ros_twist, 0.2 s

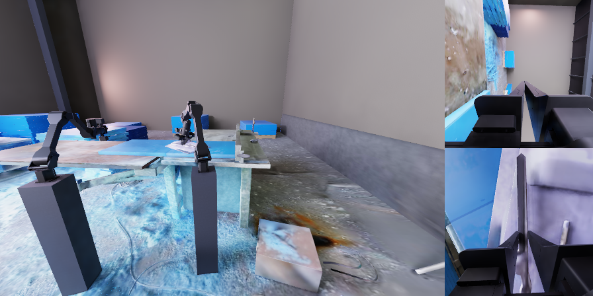R 398 -251 64, 17 25 -95, 80 -60 -2, 14. L 634 420 171, 100 2 2, -3 1 100, 0. Camera -842 -387 378, 95 -14 -28, -15 -99 0

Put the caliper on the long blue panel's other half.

right_twist: {linear: {x: -0.001, y: -0.001, z: 0.024}, angular: {x: 0.00, y: 0.00, z: 0.00}}
right_gripper: {position: 0.006}
left_twist: {linear: {x: 0.000, y: 0.000, z: 0.000}, angular: {x: 0.00, y: 0.00, z: 0.00}}
left_gripper: {position: 0.000}
